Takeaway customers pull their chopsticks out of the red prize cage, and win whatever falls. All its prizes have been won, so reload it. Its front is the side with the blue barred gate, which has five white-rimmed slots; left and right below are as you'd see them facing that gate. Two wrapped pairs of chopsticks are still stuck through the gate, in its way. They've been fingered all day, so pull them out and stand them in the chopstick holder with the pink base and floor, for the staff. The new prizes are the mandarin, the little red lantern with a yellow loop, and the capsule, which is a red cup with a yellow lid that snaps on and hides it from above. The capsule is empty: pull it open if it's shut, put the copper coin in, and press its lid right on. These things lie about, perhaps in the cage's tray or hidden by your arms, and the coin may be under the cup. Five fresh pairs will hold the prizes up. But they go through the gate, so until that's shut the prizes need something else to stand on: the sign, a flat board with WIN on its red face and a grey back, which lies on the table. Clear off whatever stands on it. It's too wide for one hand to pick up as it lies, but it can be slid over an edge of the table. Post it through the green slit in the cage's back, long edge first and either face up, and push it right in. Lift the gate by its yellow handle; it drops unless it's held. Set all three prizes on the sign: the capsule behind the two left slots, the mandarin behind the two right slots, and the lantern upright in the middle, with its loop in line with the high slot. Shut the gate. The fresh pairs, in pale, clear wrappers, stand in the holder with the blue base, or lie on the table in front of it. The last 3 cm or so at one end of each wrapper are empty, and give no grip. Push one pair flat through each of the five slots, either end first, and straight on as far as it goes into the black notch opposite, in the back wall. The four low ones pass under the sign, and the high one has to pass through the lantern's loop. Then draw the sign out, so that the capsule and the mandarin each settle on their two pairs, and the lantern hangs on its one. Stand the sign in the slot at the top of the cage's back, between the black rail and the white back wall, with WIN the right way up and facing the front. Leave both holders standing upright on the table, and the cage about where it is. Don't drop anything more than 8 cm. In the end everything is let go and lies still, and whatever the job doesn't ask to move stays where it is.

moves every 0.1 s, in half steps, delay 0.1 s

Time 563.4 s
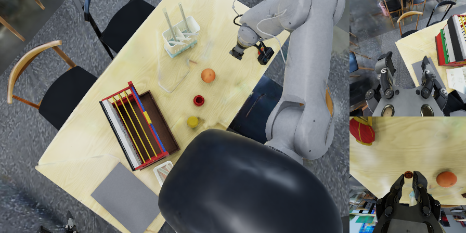C581 R570781362500600500443500418022e581643338 L413721207456550575586500551072e469627120

R496498450
R489496451
R481496445
R475496426
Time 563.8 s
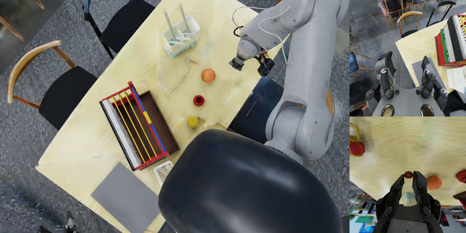C581 R569781350500600500443500418022e581640337 L413721207456550575586500551072e469627120

R482498452
R472498455500498503490e476494497
R461498452e470496499
R455498436
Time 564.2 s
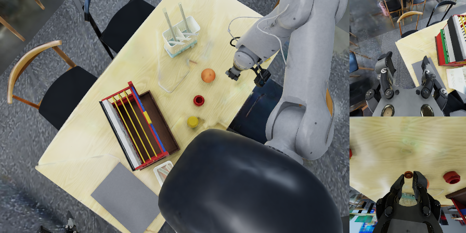C581 R564780340499600501443500418022e578639336 L413721207456550575586500551072e469627120

R470498457
R461498465
R447498464
R432498453
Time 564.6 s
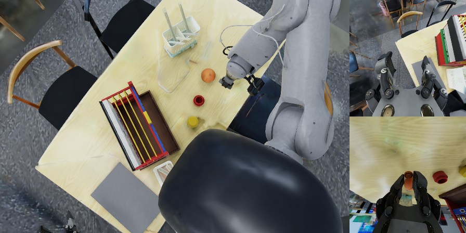C581 R557780333499600501442500418022e575639336 L413721207456550575586500551072e469627120

R458500467
R457500471500498503490
R445500471
R433498463e458508497
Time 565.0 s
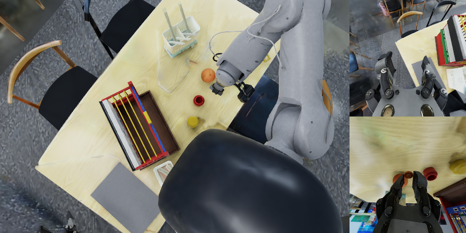C581 R546780326498600501442500418022e570641337 L413721207456550575586500551072e469627120

R454500474e464506495
R462500480
R464500483
R464500483
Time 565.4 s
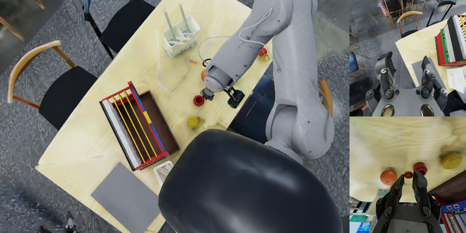C581 R537780321498600501443499418022e565643336 L413721207456550575586500551072e469627120

R473500487
R478500490
R482500492
R485500495
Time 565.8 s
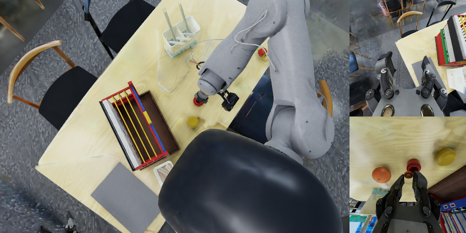C581 R533780319497600500443499418022e562644336 L413721207456550575586500551072e469627120

R486500493
R488500495
R488500495
R486500496
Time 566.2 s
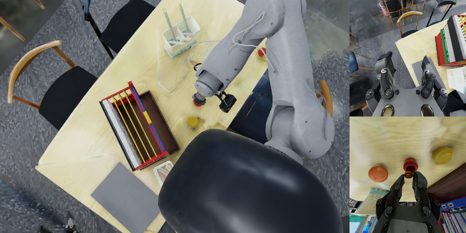C581 R531780317498600500443499418022e560644336 L413721207456550575586500551072e469627120

R490500498
R494500500
hold
hold
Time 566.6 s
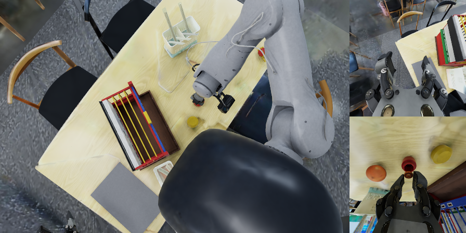C581 R529780317497600501443499418022e559645335 L413721207456550575586500551072e469627120

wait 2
R500510500
R502518499
R502520496
R500516494
R500512497
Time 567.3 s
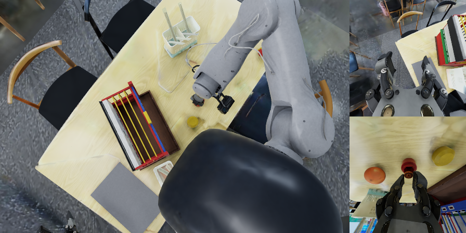C581 R529783316498600501443499418022e558647336 L413721207456550575586500551072e469627120

R499508498
R499508498
R499510498
R500512500
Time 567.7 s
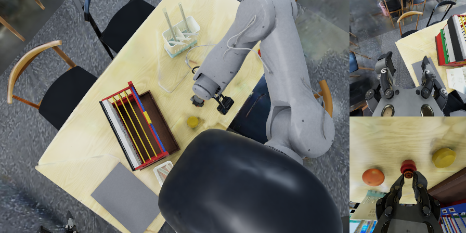C581 R530785316498600501443499418022e557649336 L413721207456550575586500551072e469627120

R497508500500500503514
R497502500500500503510
R499500498498500501507
hold
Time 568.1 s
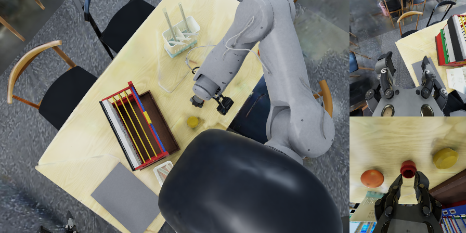C581 R529786316497600501443499418031e557650336 L413721207456550575586500551072e469627120

hold
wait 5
R494478484502500499508
R488454465502500499508
R480468440499498498522
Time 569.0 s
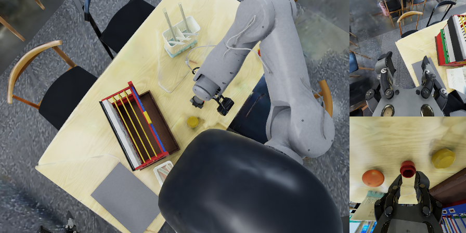C581 R529782313498600501442500418037e556649336 L413721207456550575586500551072e469627120

R478494435499498498518
R483508438499498498511
R493506458
R495504467499498498517
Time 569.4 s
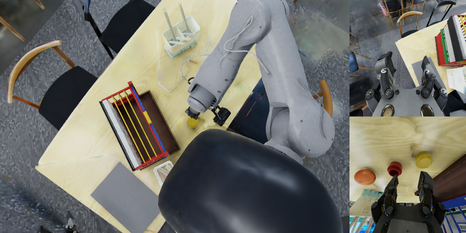C581 R525781304498600501443499418055e553650335 L413721207456550575586500551072e469627120

R494504468499500498517
R492504467499498498511
R496504471
R496504477
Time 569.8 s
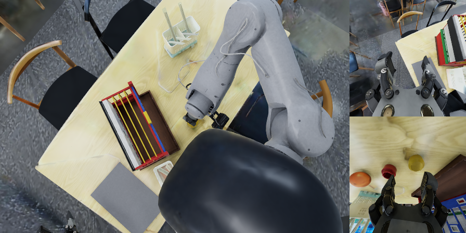C581 R524782299499600500443499418071e550652334 L413721207456550575586500551072e469627120

R499504480
R498502483
R498502486
R497502484
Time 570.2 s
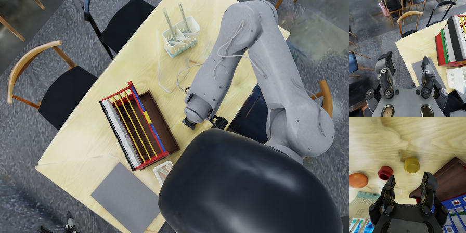C581 R523782295499600500443499418071e548654333 L413721207456550575586500551072e469627120

R498502486
R498500489
R500500494
Re489496494
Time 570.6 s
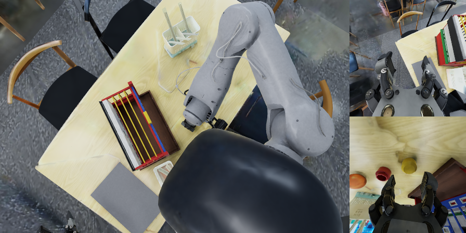C581 R523782294499600500443499418071e547655333 L413721207456550575586500551072e469627120

Re489496494
hold
hold
hold
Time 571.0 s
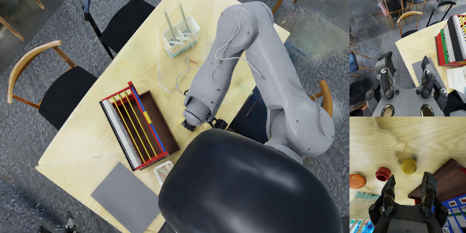C581 R523783293499600500443500418071e546655332 L413721207456550575586500551072e469627120

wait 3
R500520497
R502534496
R505538496
R503532497
R502524499
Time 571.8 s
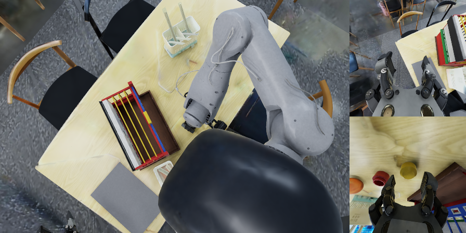C581 R523789293499600500443500418071e544659332 L413721207456550575586500551072e469627120

R502518499
R499516498
R499516498
R500514500
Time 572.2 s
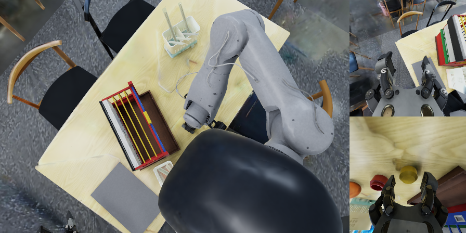C581 R523792293500600500443500418071e543662331 L413721207456550575586500551072e469627120

R500514500
R500514500
R500512500
R499506498499500498460
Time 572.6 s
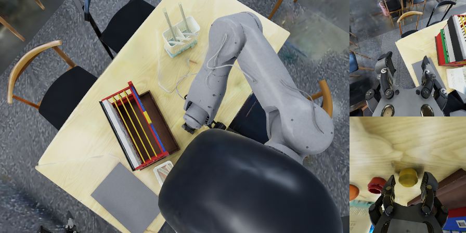C581 R524794292499600500443500418071e542664331 L413721207456550575586500551072e469627120

R497502500499500498460
R498502501500500500460
R497502500501500502460
R497500500500500500460
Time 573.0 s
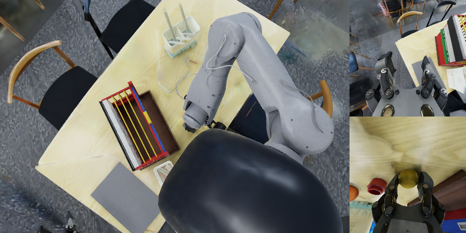C581 R524794292500600500443500418051e542664331 L413721207456550575586500551072e469627120

R497500500500500500460
hold
hold
hold
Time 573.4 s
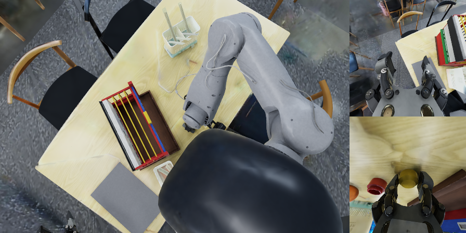C581 R523794292500600500443500418051e543662331 L413721207456550575586500551072e469627120

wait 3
R501458504500502500490
R501414510500506500490
R496394530500514500490
R497398548500520503490
R497430566500522503490
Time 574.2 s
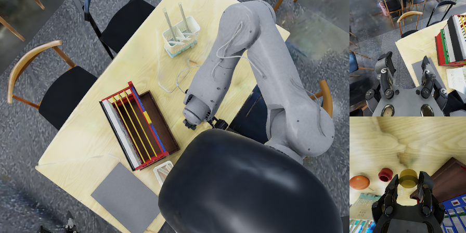C581 R524779295501600499438500421051e549652333 L413721207456550575586500551072e469627120

R499460572501520502490
R499476575501516502490
R499486575501516502490
R499492578501518502490
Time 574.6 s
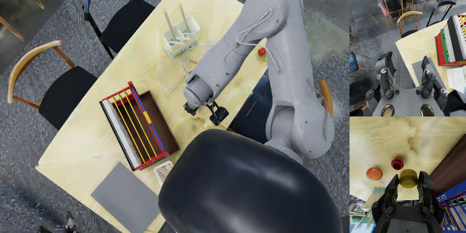C581 R524771310500600499428500430051e560643335 L413721207456550575586500551072e469627120

R498496571500516500490
R498496547500510500490
R498514528501508502490
R502528517498508501490
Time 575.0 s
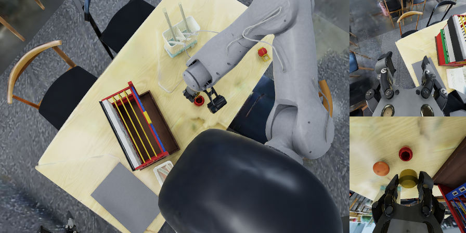C581 R523771321500600500423500436051e564642336 L413721207456550575586500551072e469627120

R505532515499508498490
R504526510499508498490
R501520507
R501516504500504500490
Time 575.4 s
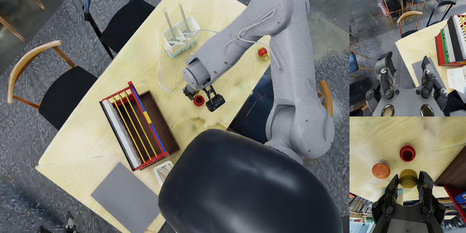C581 R524777323500600499420500440051e563646337 L413721207456550575586500551072e469627120

R501514504
R501512504498504501490
R500512506
R502512506
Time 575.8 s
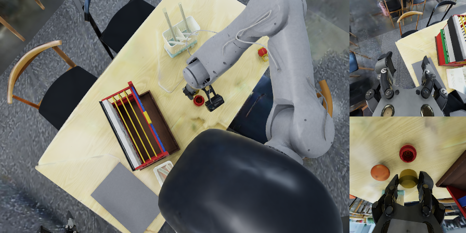C581 R524779324500600499419499441051e563648337 L413721207456550575586500551072e469627120

R501510504500502500490
R500506503
hold
hold
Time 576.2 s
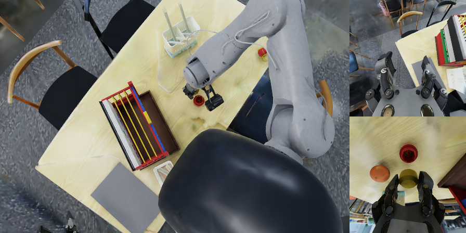C581 R524780325500600499419499442051e562649337 L413721207456550575586500551072e469627120

hold
R514508480
R527516464
R527514464
R522512470
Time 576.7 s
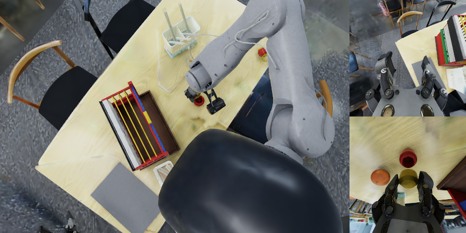C581 R527782320499600499419499442051e563651338 L413721207456550575586500551072e469627120

R520512474
R522512470
R516508478
R509510486
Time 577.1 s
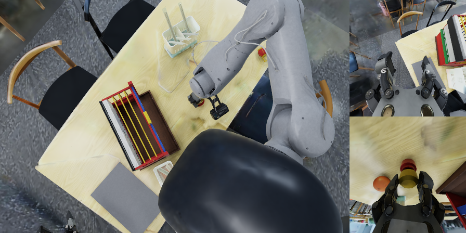C581 R529784316499600500419499442051e563653338 L413721207456550575586500551072e469627120

R506514495
R503510497
R500510500
R499510498
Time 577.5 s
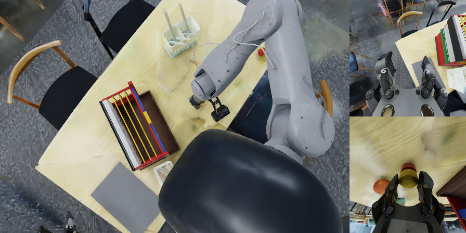C581 R530786315500600499419499442051e563654338 L413721207456550575586500551072e469627120

R502510499
R502510499
R500512500
R500510500
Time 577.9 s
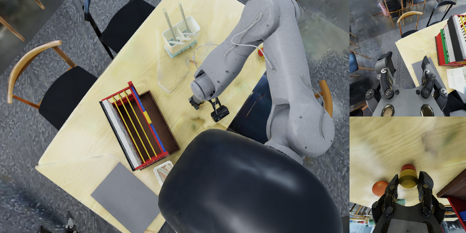C581 R530788315500600499418499442051e562656338 L413721207456550575586500551072e469628120

R499506498
R500506500
R500504500
R499504498
R499504498
R500504500
R500504500
R499504498
R499504498
R500504500
R500504500
R499504498
R499504498
L484514522490496495500
L470530542480492489500
R500502500 L469524553482492489500
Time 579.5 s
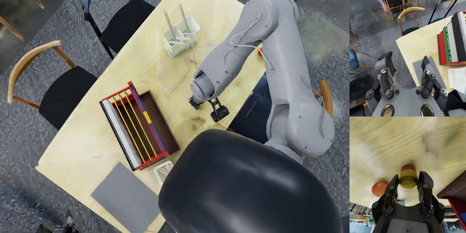C581 R530789315500600499418500442051e562656338 L410725210456558568585501553072e467634119

R500502500498500501505 L469524553484492488500
R499502498 L466530556481490487500
R499500498 L472520551486492491500
R499500498500500500517 L498518544485490486500
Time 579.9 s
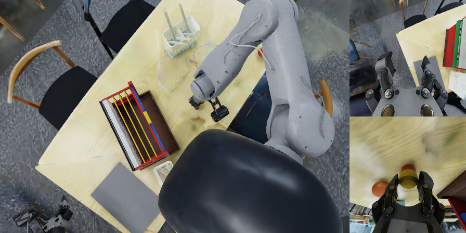C581 R530789315500600499419500442051e562656338 L404731218457570557582503557072e461652117

R499500498500500500517 L517526535477488483500
R500500500500500500512 L544520536480488483500
L559516525481490484500
L553512512485494489500
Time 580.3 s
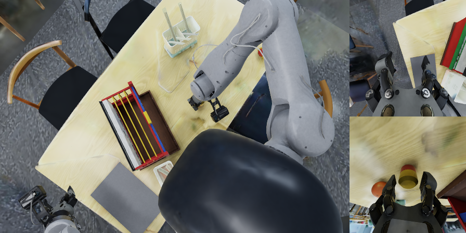C581 R530789315500600499418499442067e562655338 L411738223463585538576504565072e459681123

R500470500 L535522510486496491500
R500440500 L525538505482494489500
R496424501497500503500 L527548506481492487500
R491422502492496509500 L517554507481492487500
